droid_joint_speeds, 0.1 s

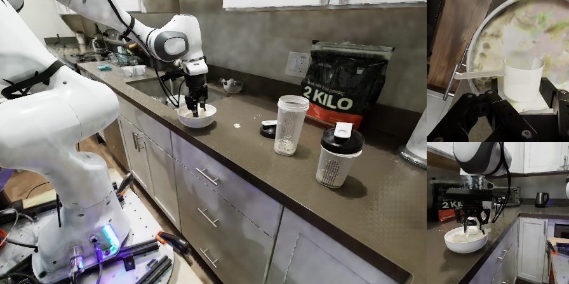R joints -64 -35 84 -137 42 130 59, 467 171 69, 10 -5 -99, 91 42 7, 58. Camera -23 -491 408, 56 66 -50, 76 -65 0

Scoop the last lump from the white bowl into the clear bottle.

[0.03, 0.00, -0.03, 0.00, -0.01, -0.02, 0.01, 0.34]
